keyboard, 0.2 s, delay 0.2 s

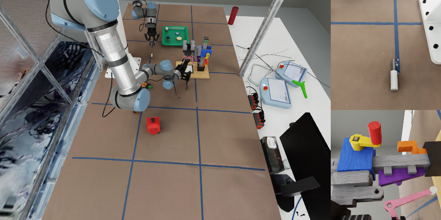R 190 877 1076, 53 0 85, -2 100 1, 8. L -110 931 1364, -1 86 -51, -100 2 5, 34. Camera 1005, 1 82 57, 100 -1 0

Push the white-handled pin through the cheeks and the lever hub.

R> d1 x8
